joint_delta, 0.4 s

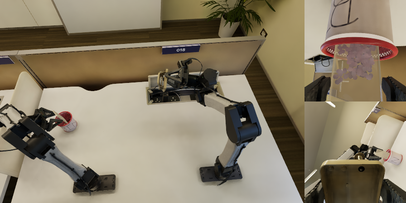R joints 12 101 61 61 -68 90, 384 -69 321, 15 98 13, 34 7 -94, 52. L joints 51 118 95 -79 47 -75, 317 505 133, 47 -58 -67, 76 65 -3, 54. Camera -153 32 969, 53 -3 -84, -8 -100 -1

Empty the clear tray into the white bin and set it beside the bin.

R500500500500500500459 L538520442515640564495
